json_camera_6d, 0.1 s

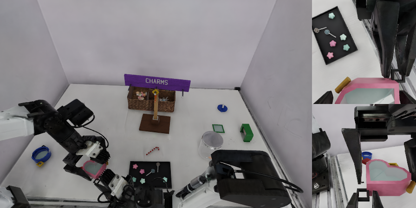R -173 247 549, -90 -27 35, 44 -63 65, 16. L -194 202 583, 49 76 43, -43 64 -64, 83. Camera 691, 2 -74 -67
{"right": {"position": [-0.173, 0.247, 0.549], "rotation": [-0.044, -0.733, -0.679, 0.436, -0.626, 0.647], "gripper": 0.016}, "left": {"position": [-0.194, 0.202, 0.583], "rotation": [0.761, -0.129, -0.636, -0.428, 0.637, -0.641], "gripper": 0.083}}

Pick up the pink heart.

{"right": {"position": [-0.173, 0.244, 0.546], "rotation": [-0.031, -0.734, -0.678, 0.437, -0.621, 0.651], "gripper": 0.004}, "left": {"position": [-0.195, 0.202, 0.582], "rotation": [0.764, -0.128, -0.632, -0.428, 0.632, -0.646], "gripper": 0.084}}
